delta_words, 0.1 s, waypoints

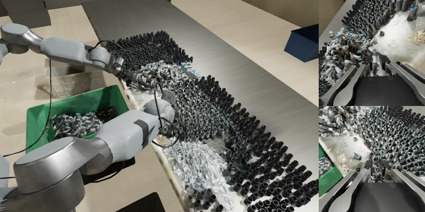R 58 687 611, 23 76 61, 94 0 -35, 21. L -79 717 830, 69 72 7, -29 37 -88, 19. Camera 765, 0 72 70, 100 0 0

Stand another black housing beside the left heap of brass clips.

R left 1 tipaway 0 close 21 L left 4 down 6 away 14 tipnear 3 ccw 1 close 1
